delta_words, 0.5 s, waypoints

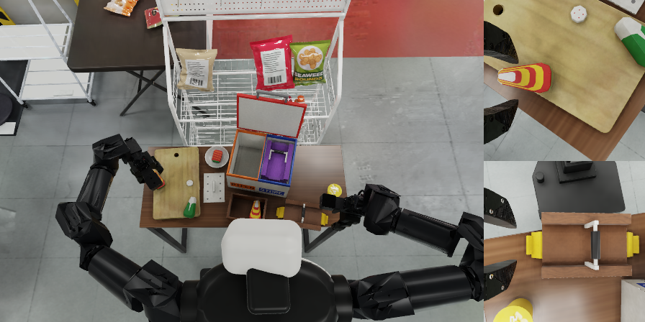R 335 1282 282, -17 99 3, 16 0 99, 47. L -370 1270 451, 0 100 0, -83 0 -55, 54. Camera 1347, -1 93 38, 100 1 0

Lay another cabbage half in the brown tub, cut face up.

R right 0 tipaway 0 open 1 L right 6 down 13 away 7 cw 2 close 3
